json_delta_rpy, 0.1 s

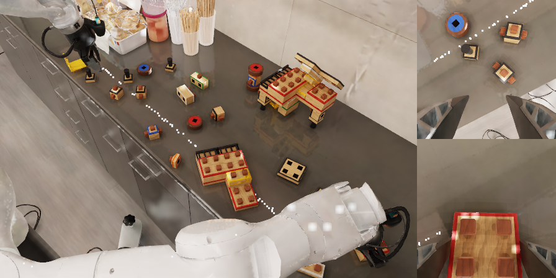R 630 -492 19, 43 -26 -87, -51 -86 0, 63. L 450 409 130, 26 1 -97, -46 -88 -13, 43. Camera 133 -458 807, 42 46 -78, 74 -67 0

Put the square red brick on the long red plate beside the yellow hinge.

{"right": {"position": {"x": -0.9, "y": 1.6, "z": 9.1}, "rotation": {"roll": 0.0, "pitch": 0.1, "yaw": 0.5}, "grip": 0.28}, "left": {"grip": 0.58}}
